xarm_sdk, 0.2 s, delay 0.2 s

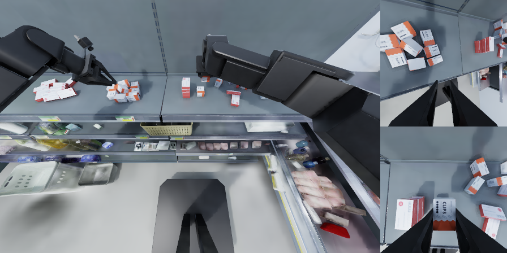R 679 -50 99, 47 3 -88, 3 -100 -2, 37. L 578 332 139, 32 -42 -85, -14 -91 39, 24. Base. Camera 216 24 410, 51 0 -86, 0 -100 0
right.set_servo_cartesian([679.2, -50.2, 99.2, -179.0, -27.8, 1.0])
right.set_gripper_position(312)
left.set_servo_cartesian([577.6, 331.5, 139.1, 155.3, -20.2, 0.5])
left.set_gripper_position(202)
base.move(0.0, 0.0, 0.0)

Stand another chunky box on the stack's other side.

right.set_servo_cartesian([652.1, 60.2, 106.7, -178.2, -27.6, 1.0])
right.set_gripper_position(275)
left.set_servo_cartesian([577.6, 331.2, 139.1, 155.3, -20.2, 0.5])
left.set_gripper_position(207)
